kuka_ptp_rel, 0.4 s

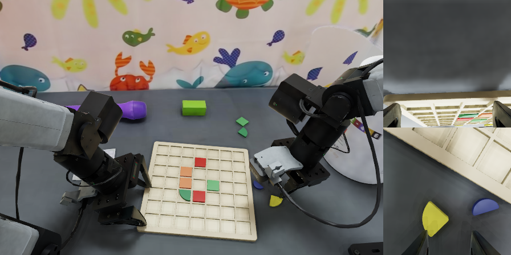R joints 41 86 43 -40 -13 -69, 159 -119 33, -7 24 -97, 94 35 1, 35. L joints -22 73 23 -29 30 -108, 145 159 21, -3 -53 -85, 99 -12 4, 80. Camera -151 123 521, 70 -11 -70, -9 -99 6

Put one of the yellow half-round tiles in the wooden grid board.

R: PTP_REL {A1 -0.16, A2 0.19, A3 0.13, A4 -0.26, A5 -0.18, A6 0.17}
R: GRIP(35.0)
L: GRIP(80.4)
